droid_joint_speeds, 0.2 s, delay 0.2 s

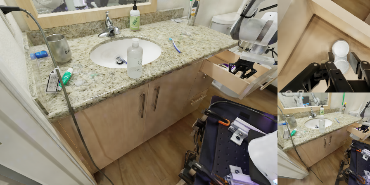R joints -56 40 -22 -122 30 144 -15, 86 -492 -123, 0 20 -98, 100 3 0, 35. Camera 303 325 366, 32 -63 -71, -88 -48 3

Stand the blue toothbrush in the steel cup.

[0.16, -0.27, -0.16, 0.04, -0.21, -0.29, 0.17, 0.54]
